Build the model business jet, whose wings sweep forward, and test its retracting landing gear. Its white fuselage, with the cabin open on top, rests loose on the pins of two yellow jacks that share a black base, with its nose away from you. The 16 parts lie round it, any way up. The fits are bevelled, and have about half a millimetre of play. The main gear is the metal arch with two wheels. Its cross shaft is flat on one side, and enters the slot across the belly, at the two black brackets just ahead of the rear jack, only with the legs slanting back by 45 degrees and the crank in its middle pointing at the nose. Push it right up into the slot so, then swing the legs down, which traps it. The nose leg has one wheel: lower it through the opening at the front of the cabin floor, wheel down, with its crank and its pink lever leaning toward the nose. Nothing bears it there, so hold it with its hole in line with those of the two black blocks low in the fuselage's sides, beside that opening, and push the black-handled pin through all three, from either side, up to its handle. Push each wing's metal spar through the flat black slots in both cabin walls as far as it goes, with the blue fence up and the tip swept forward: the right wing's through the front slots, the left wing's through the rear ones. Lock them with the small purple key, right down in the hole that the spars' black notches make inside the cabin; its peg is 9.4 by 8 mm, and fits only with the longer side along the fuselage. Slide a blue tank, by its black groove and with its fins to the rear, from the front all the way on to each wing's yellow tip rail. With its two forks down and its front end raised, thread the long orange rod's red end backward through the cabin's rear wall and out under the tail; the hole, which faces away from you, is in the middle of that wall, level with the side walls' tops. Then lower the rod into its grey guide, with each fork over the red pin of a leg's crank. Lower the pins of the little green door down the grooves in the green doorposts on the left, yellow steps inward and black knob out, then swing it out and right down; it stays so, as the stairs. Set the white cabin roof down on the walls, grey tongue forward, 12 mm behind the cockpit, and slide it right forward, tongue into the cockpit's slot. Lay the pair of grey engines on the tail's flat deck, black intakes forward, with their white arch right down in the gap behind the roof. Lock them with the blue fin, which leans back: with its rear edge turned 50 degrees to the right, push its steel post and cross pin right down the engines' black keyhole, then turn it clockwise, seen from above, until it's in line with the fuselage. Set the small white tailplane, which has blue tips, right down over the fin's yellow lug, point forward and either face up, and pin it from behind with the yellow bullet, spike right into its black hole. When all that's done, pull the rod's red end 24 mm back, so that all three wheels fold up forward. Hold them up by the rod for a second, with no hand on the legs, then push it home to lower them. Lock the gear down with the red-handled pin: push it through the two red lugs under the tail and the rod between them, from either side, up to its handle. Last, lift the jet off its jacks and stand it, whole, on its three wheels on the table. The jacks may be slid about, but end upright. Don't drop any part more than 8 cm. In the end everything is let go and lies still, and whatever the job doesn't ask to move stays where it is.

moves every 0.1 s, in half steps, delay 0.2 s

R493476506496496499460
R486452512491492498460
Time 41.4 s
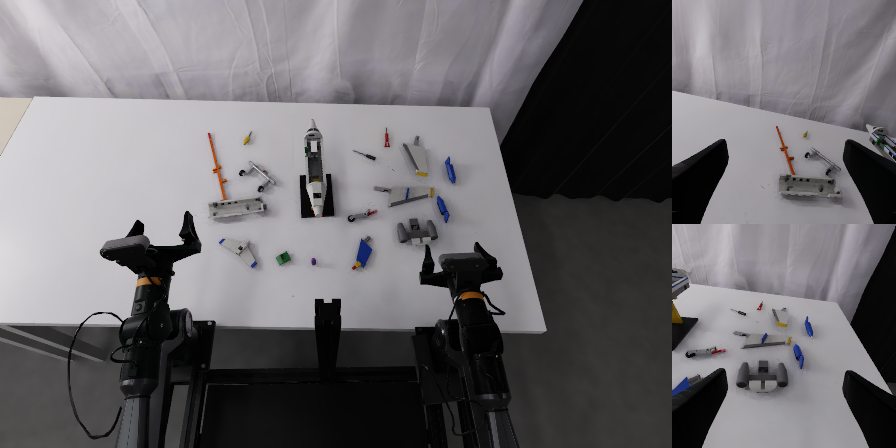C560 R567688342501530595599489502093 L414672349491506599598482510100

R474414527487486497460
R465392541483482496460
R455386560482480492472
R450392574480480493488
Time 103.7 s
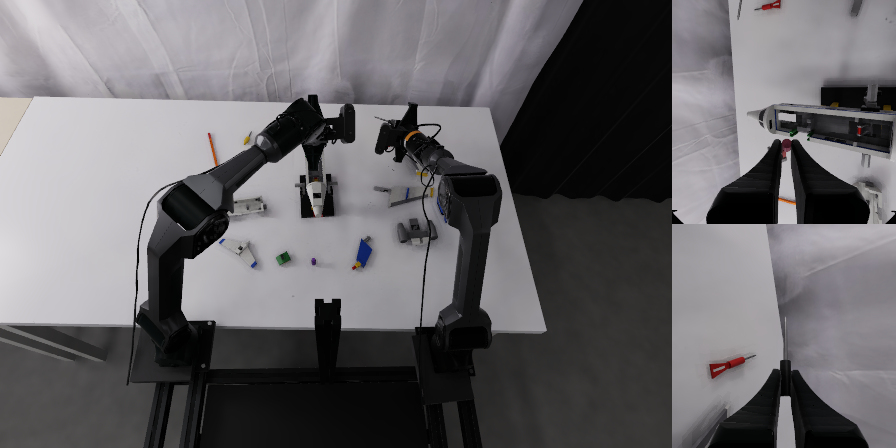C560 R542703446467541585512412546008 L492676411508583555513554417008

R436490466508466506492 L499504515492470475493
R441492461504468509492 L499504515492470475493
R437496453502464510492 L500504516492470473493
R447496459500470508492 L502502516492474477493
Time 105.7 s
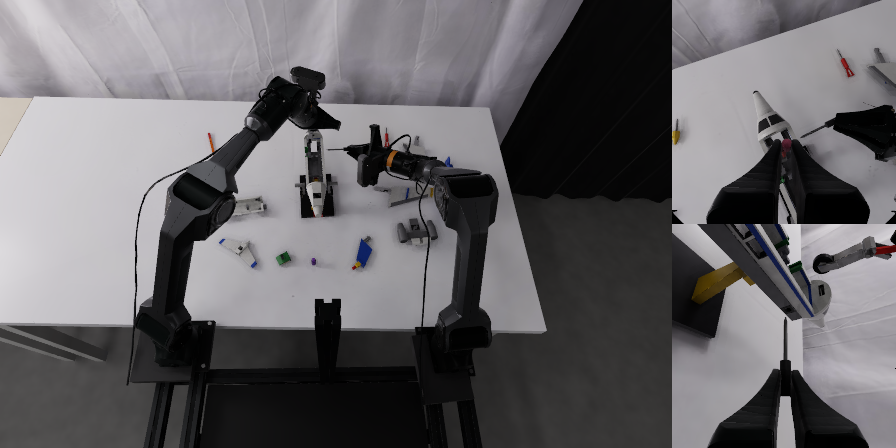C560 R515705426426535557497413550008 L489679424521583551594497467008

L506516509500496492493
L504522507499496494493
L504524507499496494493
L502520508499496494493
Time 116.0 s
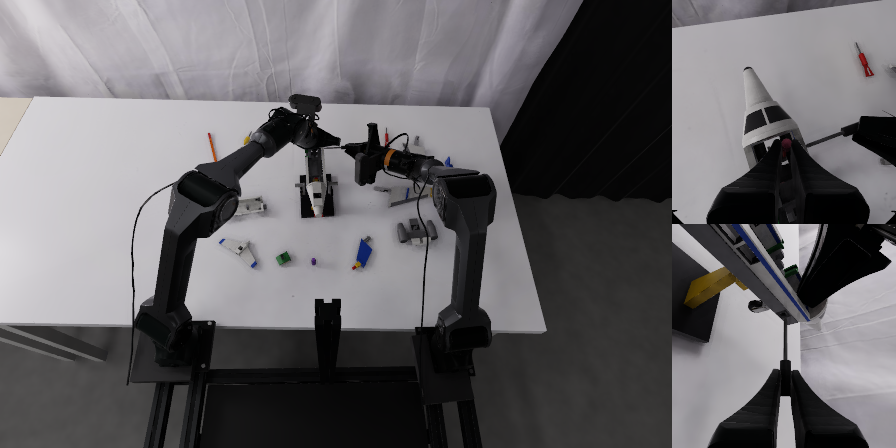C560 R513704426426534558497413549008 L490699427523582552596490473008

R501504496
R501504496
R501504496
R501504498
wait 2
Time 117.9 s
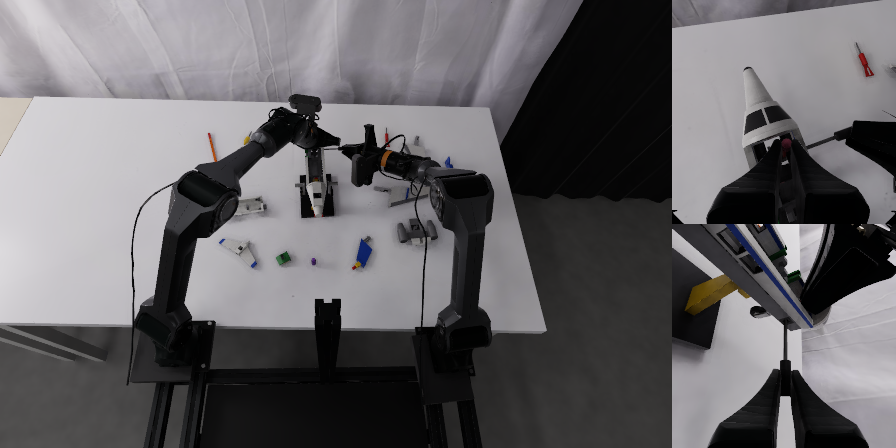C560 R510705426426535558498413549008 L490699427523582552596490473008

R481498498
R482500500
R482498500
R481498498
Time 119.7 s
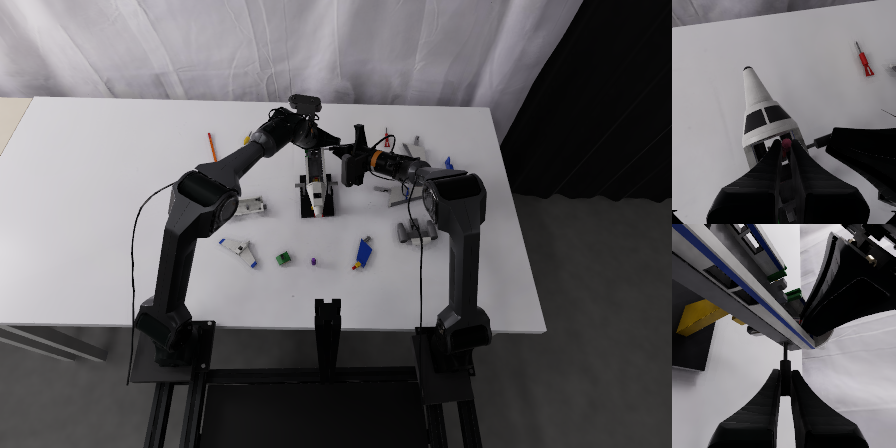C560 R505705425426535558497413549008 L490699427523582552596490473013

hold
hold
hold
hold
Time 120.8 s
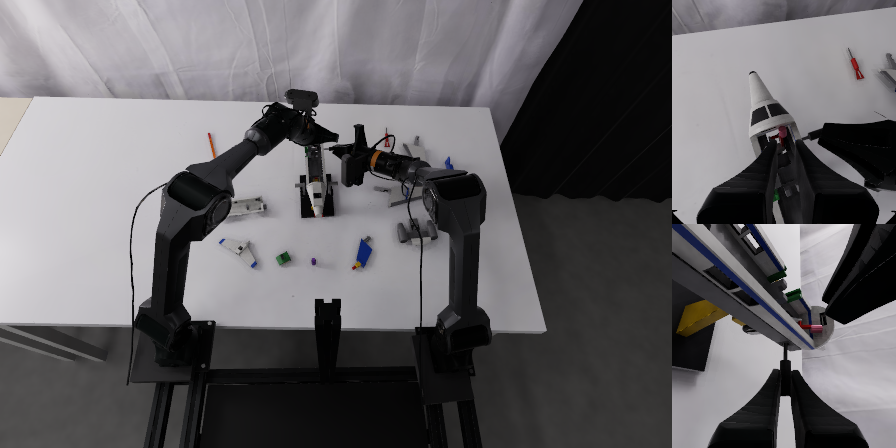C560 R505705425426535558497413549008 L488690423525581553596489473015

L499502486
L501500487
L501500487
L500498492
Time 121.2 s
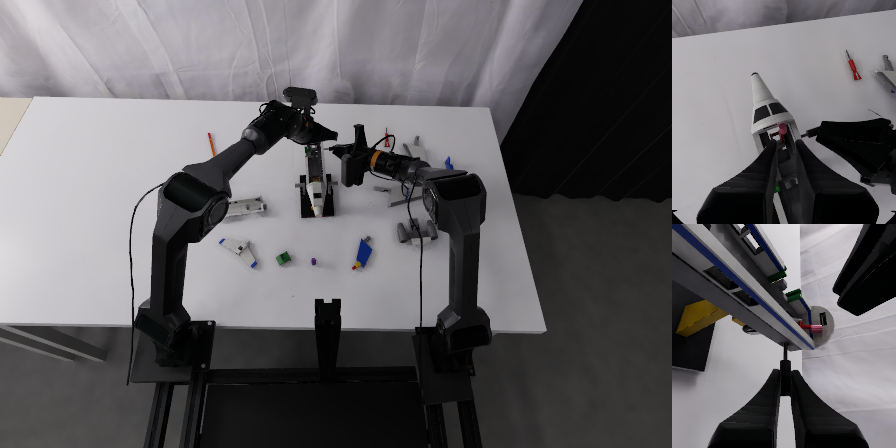C560 R505705425426535558497413549008 L488690423524582553596489473015

L501498494
L501498496
hold
hold
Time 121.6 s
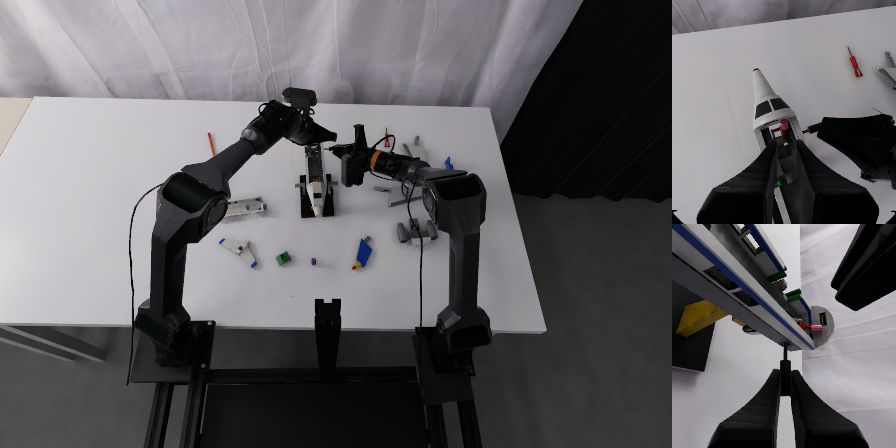C560 R505705425426535558497413549008 L487690422524582552596490473015

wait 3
R496500501500500500509
R492500500
R487500499
R484500500
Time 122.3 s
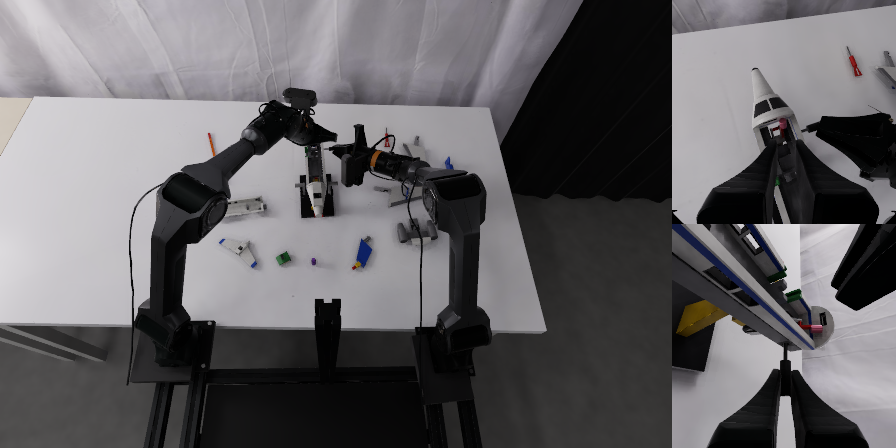C560 R504705425426535557497413549009 L488690422524582552596490473015

R482498500
R481498498
R481498498
R479498499
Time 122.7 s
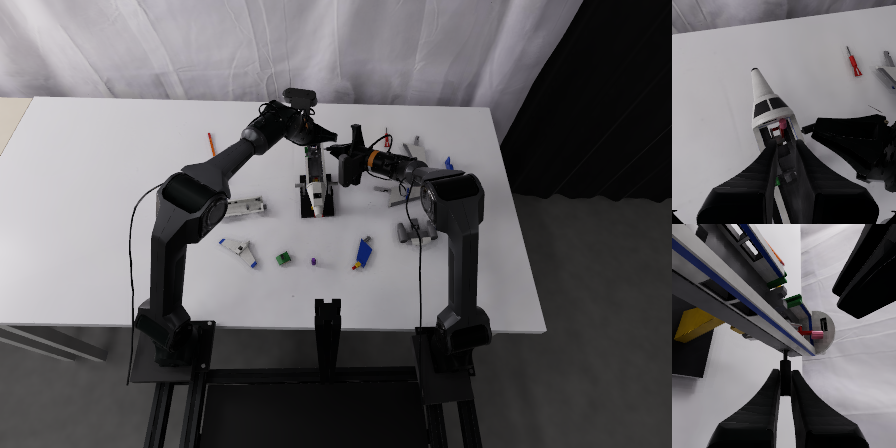C560 R502705425426535558497413549009 L488690422524582552596490473015

R481498498
R483498498
R487498499
R489498498
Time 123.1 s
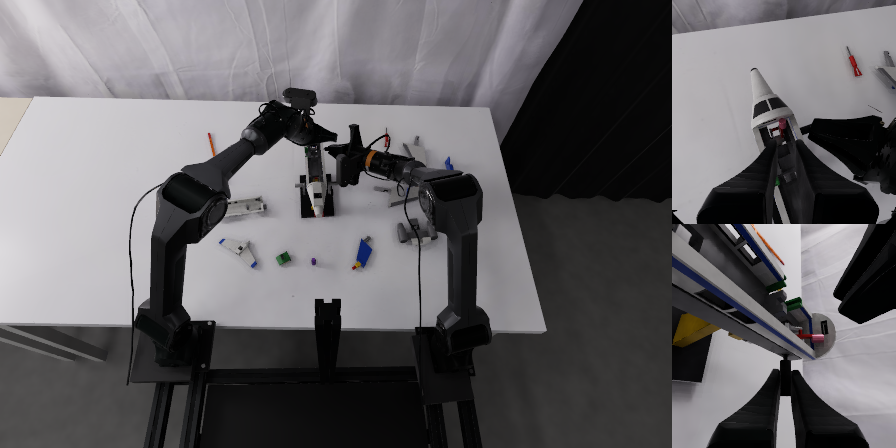C560 R501705425427535558497413549009 L488690422524582552596490473015

R489498498
R491498498
R494498499
R496498499
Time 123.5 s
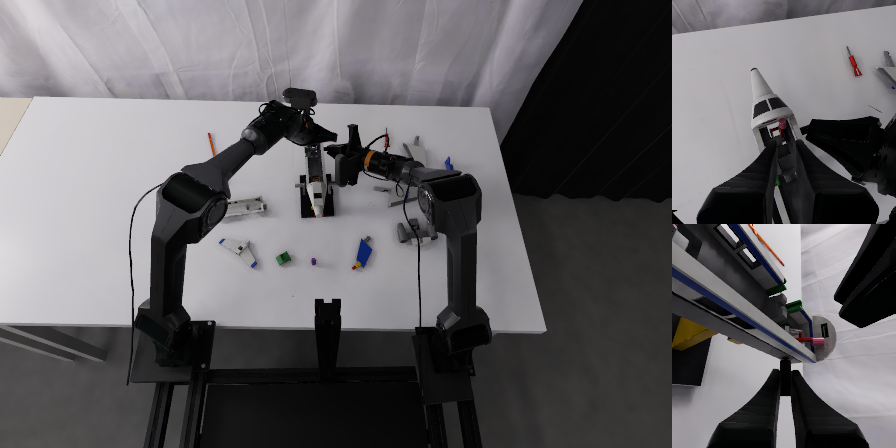C560 R500705425426535558497413549009 L488690422524582552596490473015

hold
hold
hold
R500498500500500500514
R500498500500500500514
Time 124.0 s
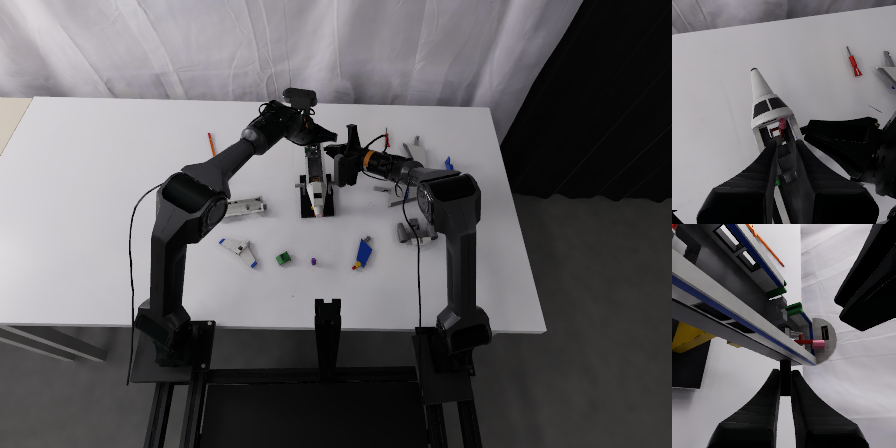C560 R500705425426535558497413549011 L488690422524582552596490473015

R502498500500500502509
R507498504
R509500504
R509500504
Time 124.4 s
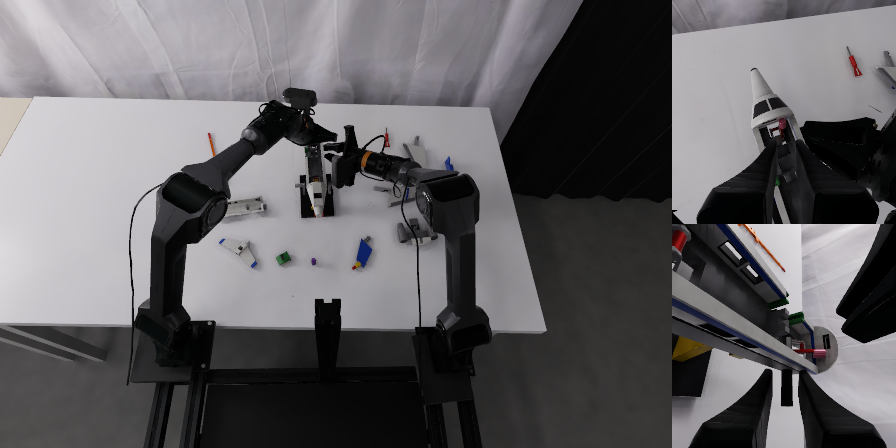C560 R498705424425535557496413549022 L488690422524582552596490473015

R520492497
R528484487
R534478479
R535470473
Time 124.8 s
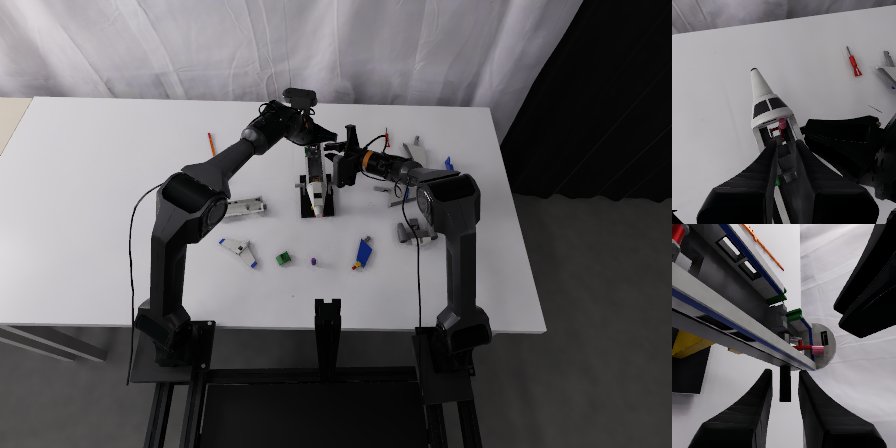C560 R501704424426535557497413549022 L488690422524582552596490473015

R522476480
R511486487
R502494491
R500498492
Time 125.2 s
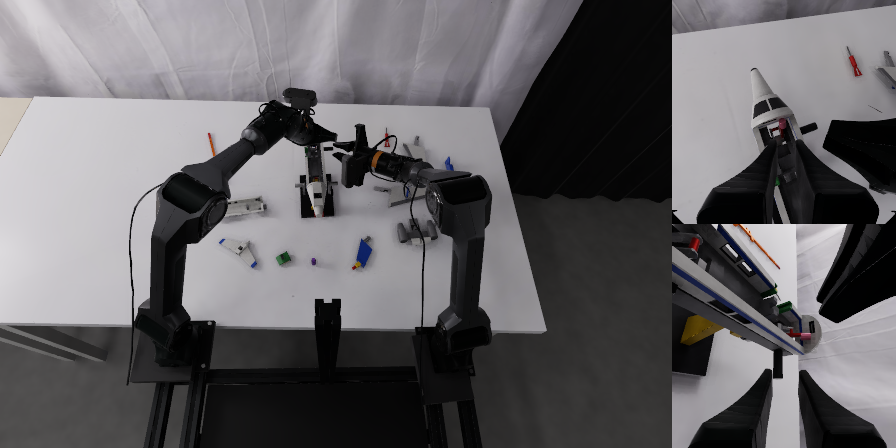C560 R505701422426534558498413549022 L488690422524582552596490473015

R500498492
R501498494
R499498496
hold
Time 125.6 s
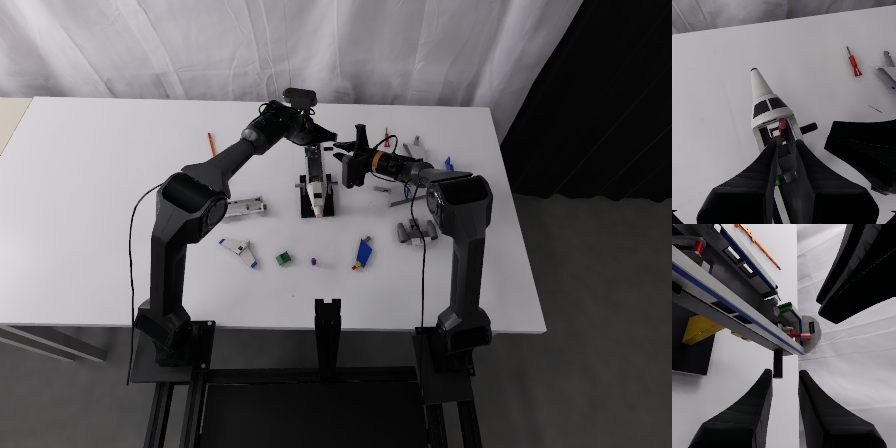C560 R505700421426534558498413549022 L488690422524582552596490473015

hold
hold
L493502481491490496500
L489504462479482491500
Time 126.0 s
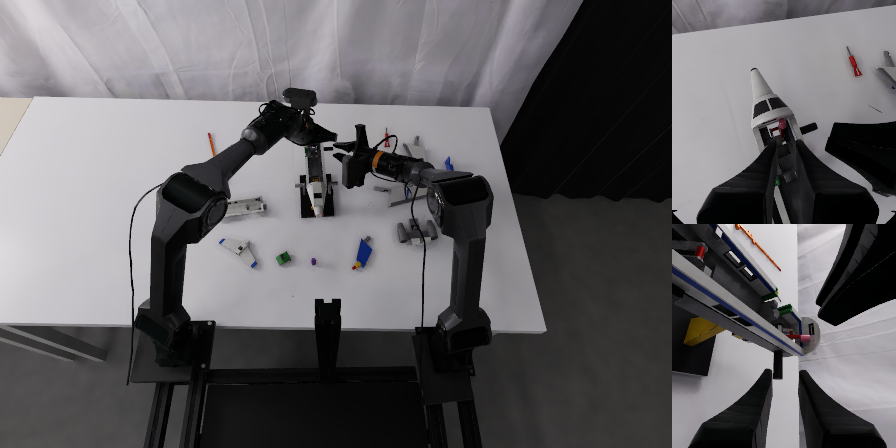C560 R505700421426534557498413549022 L488690422524582552596490473015

L483506445470474485504
L481506437467470481500
L478506433464468480506
L478508433464468480500
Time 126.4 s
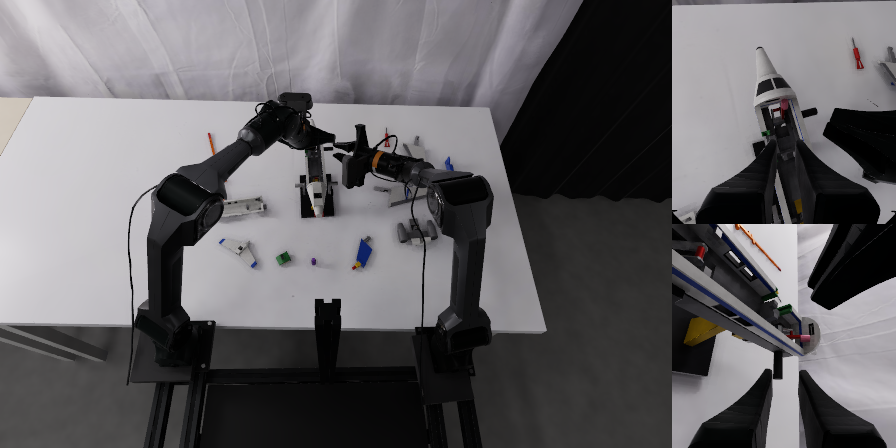C560 R505700421426534557498413549022 L485690413524587543597480487018

L474508436464466480505
L473508439464466480500
L473510439463466482500
L473512439463466482500
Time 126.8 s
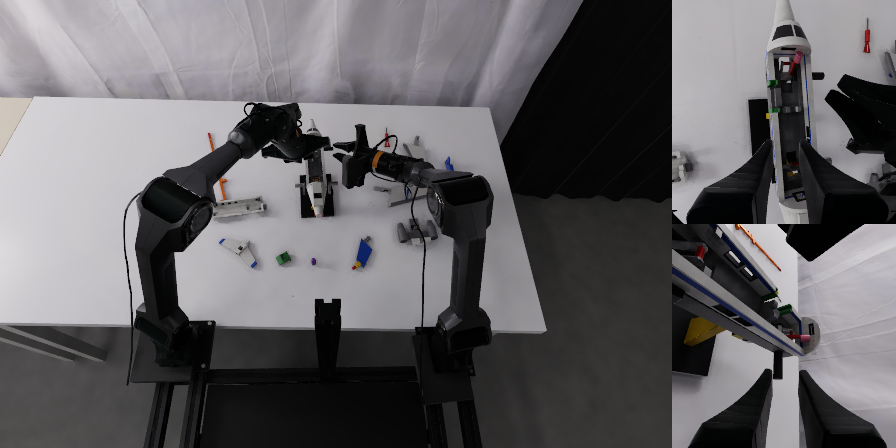C560 R505700421426534557498413549022 L482691401527592530595469509023

L475516438463466482500
L475518440462466480500
L475520440462468480500
L475522440462468480500
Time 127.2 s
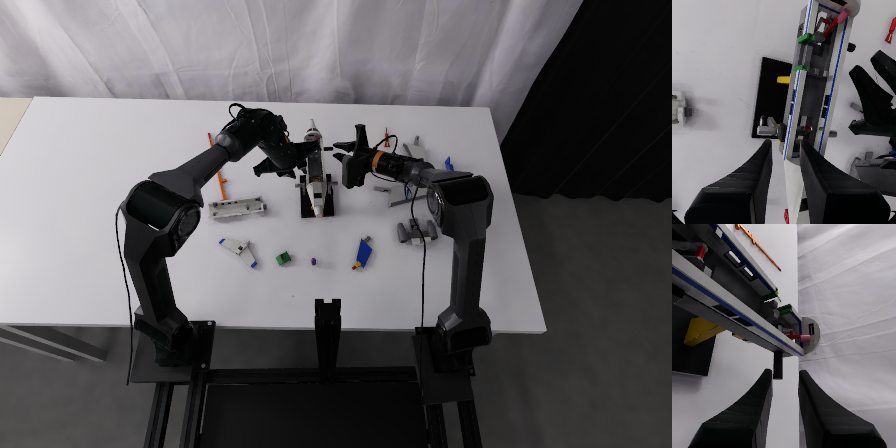C560 R505700421426534557498413549022 L479693391532593517588465532023

L478526442463468482500
L480528443463468482500
L480532443463468482500
L480534443463466482500
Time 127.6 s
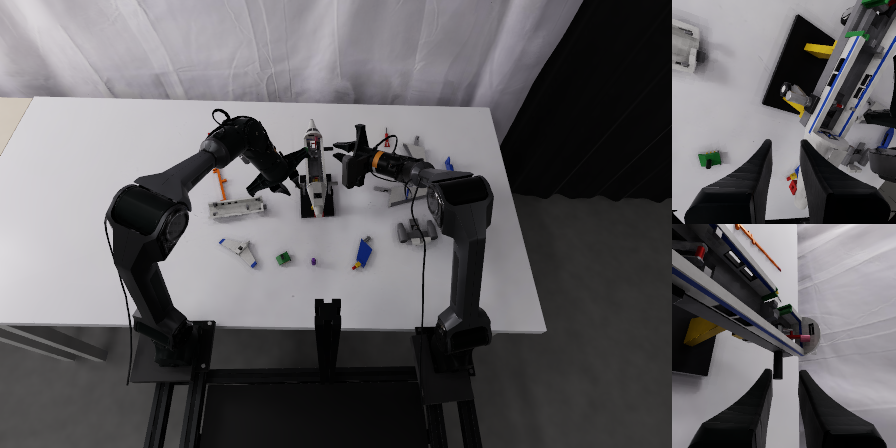C560 R505700421426534557498413549022 L475697381539592504577465553023

L481536445463466482500
L481538447463468482500
L482538451463468482500
L484538450463468482500
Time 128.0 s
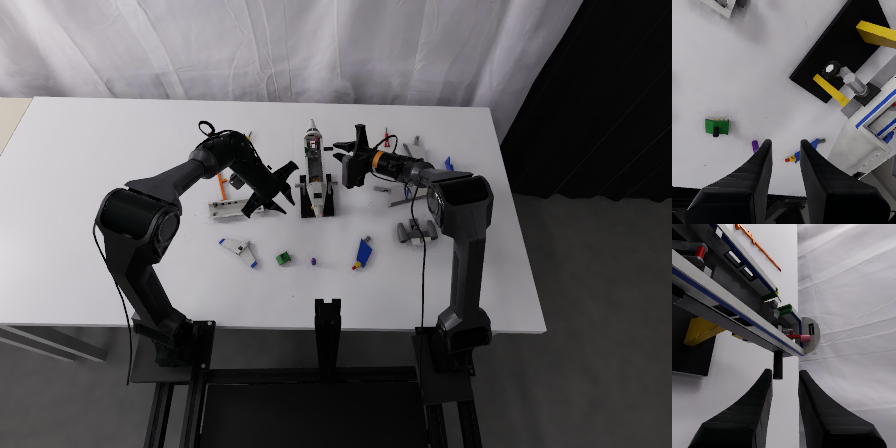C560 R505700421426534557498413549022 L472703371547588493563472573023

L484538450465468482500
L484540450465468482500
L489526470476478487500
L490524476481482488500
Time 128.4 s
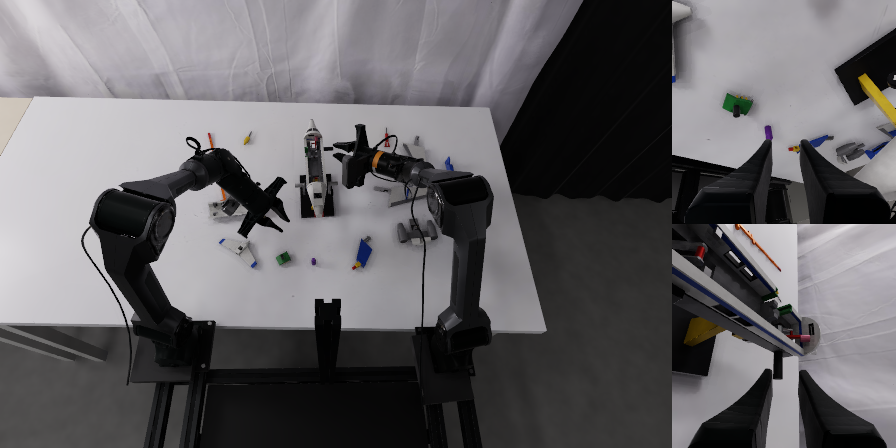C560 R505700421426534557498413549022 L470709362557581485547484587023

L491524478481482488500
L490528474479482489500
L491524480484486492500
L491522481484488494500
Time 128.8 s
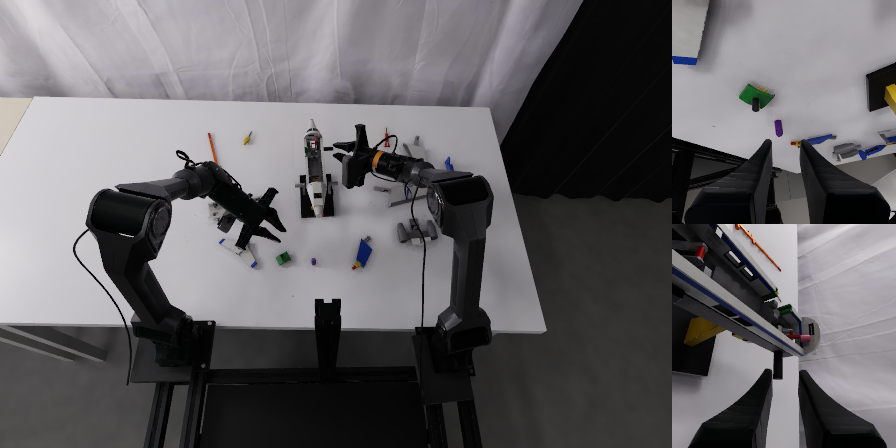C560 R505700421426534557498413549022 L469711358562576484538488592023

L492522483486490495500
L492522485486490495500
L492520485486492495500
L493520487486490495500
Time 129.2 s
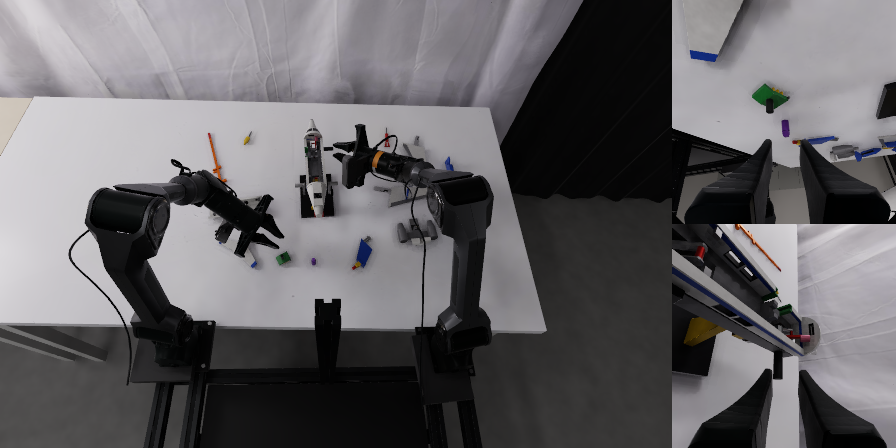C560 R505700421426534557498413549022 L468713355566573482532494594023

L492520485486490495500
L494518485486492495500
L496514491491496496500
L497510495493498498500
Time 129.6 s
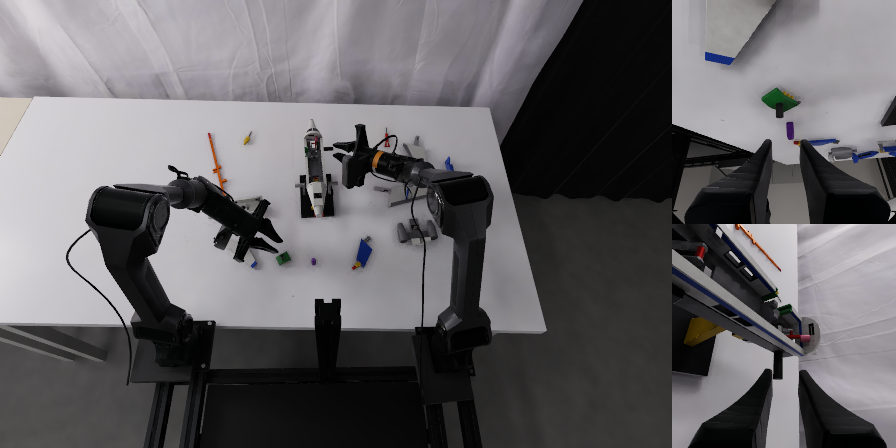C560 R505700421426534557498413549022 L467715353568571482528497596023

L499508496495498497500
L499508496493498498500
L499508496494498499500
L499506496
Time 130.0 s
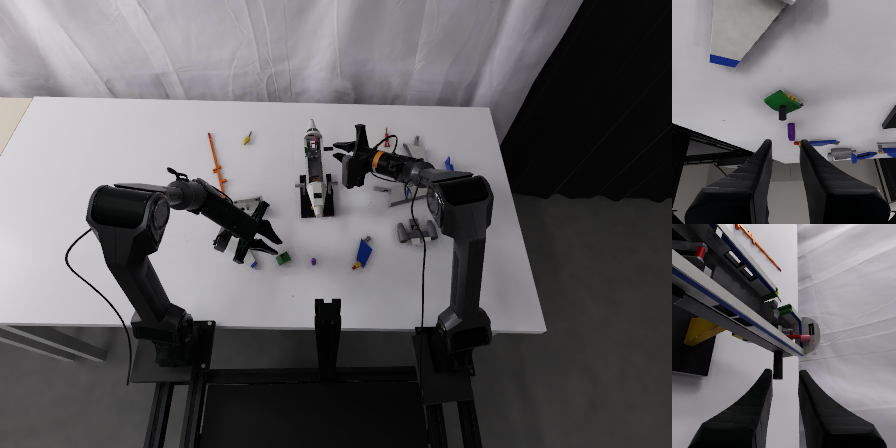C560 R505700421426534557498413549022 L467715353568571482528498596023

L499502496
hold
hold
hold
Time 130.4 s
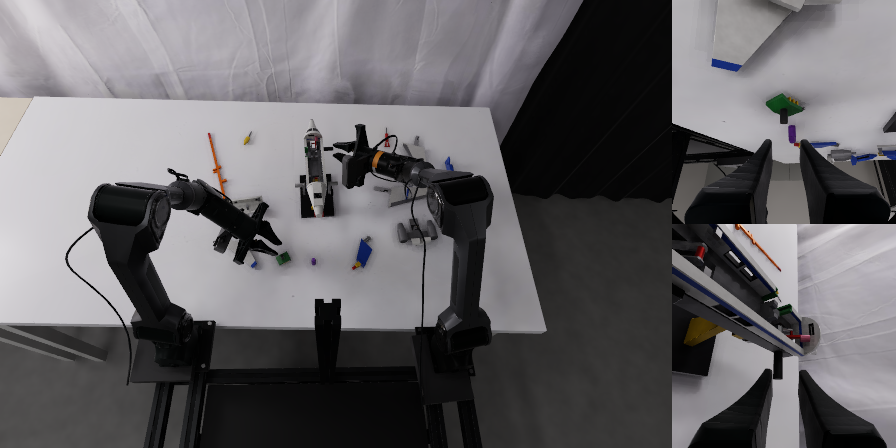C560 R505700421426534557498413549022 L467716353569570481527499596023

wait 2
L507512496
L513522495
L518528496
L513522501
L511520503502502501500
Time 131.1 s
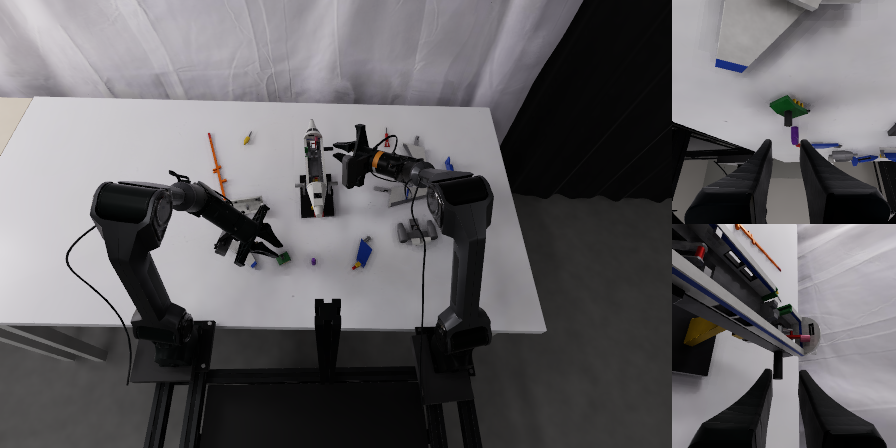C560 R505700421426534557498413549022 L468718351569569480527502596023

L509520504
L511520502
L511520503
L511518503
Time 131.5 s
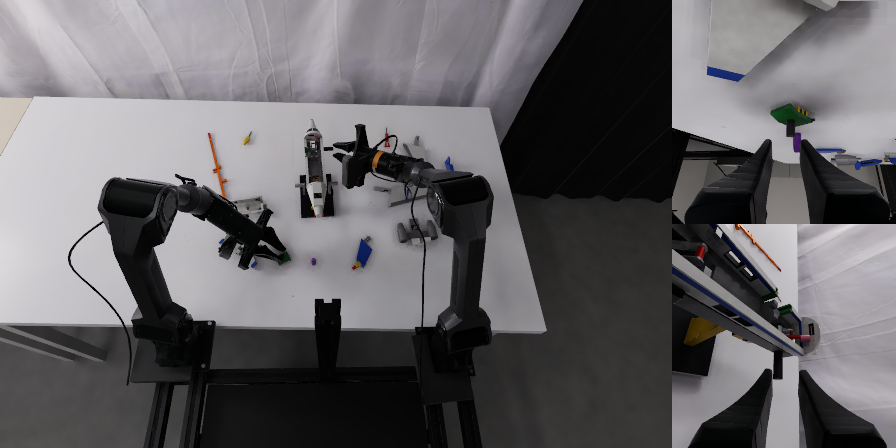C560 R505700421426534557498413549022 L469721351569569478527503596023

L511520502
L507514502
L503510503
L501506504
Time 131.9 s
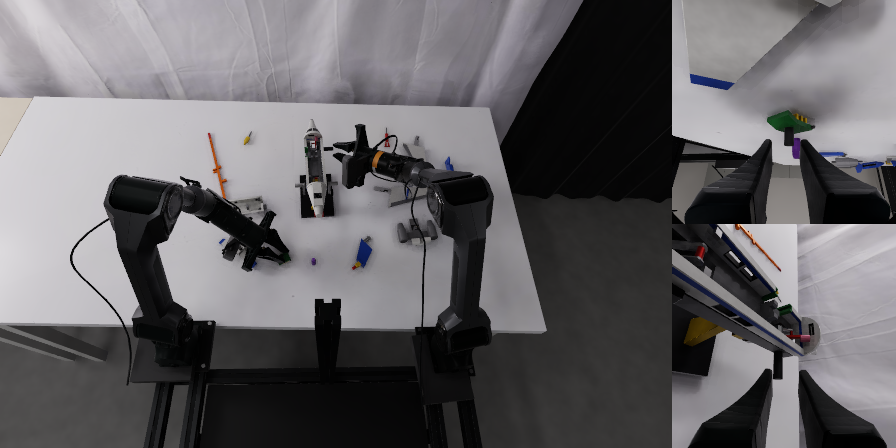C560 R505700421426534557498413549022 L471723351570569479527502596023

L501506504
L501506504
L501506504
L501504504
hold
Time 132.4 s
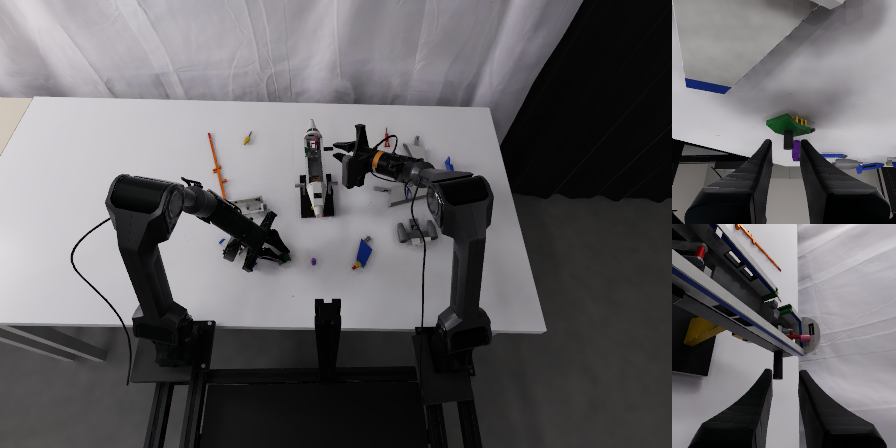C560 R505700421426534557498413549022 L471724351569569479527502596023

hold
hold
hold
L500500500498500500476
